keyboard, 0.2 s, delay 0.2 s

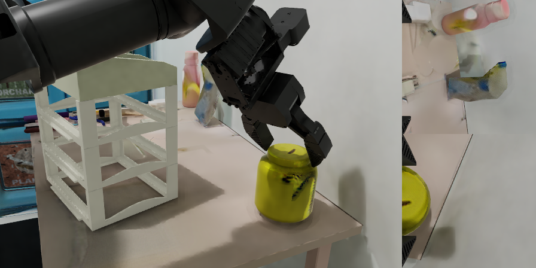R 162 262 577, 42 79 45, 73 0 -68, 87. L -193 238 1019, 79 57 22, 24 3 -97, 108. Camera 374, 1 37 93, 100 -2 0

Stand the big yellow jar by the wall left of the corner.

R> x41
